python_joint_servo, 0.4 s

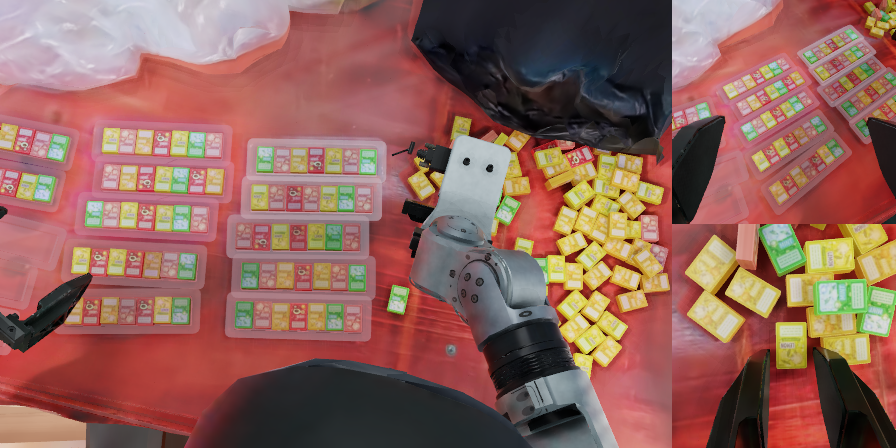R joints -49 1 26 39 55 39 -42, 309 -31 11, 44 -2 -90, -4 -100 1, 22. L joints 18 18 57 -39 -4 46 -78, 152 276 180, 74 -32 -59, -36 -93 5, 82. Camera 103 27 799, 21 6 -98, 29 -96 0
right.servo_j([-0.854, 0.016, 0.462, 0.685, 0.968, 0.686, -0.733])
right.gripper.move(0.022)
left.servo_j([0.318, 0.322, 0.998, -0.681, -0.065, 0.794, -1.353])
left.gripper.move(0.082)

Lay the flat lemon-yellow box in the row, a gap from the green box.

right.servo_j([-0.857, 0.015, 0.467, 0.690, 0.964, 0.689, -0.723])
right.gripper.move(0.007)
